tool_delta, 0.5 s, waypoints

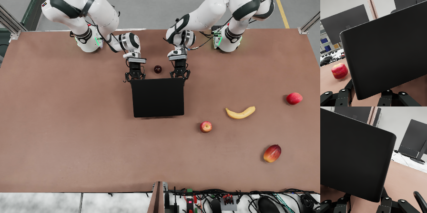R -166 958 471, 7 17 -98, -93 -33 -12, 45. L 121 948 483, -6 14 -99, -94 33 10, 45. Camera 1043, -1 94 33, 100 1 0

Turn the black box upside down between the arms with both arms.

R443488487502478497499 L431509490498474504501
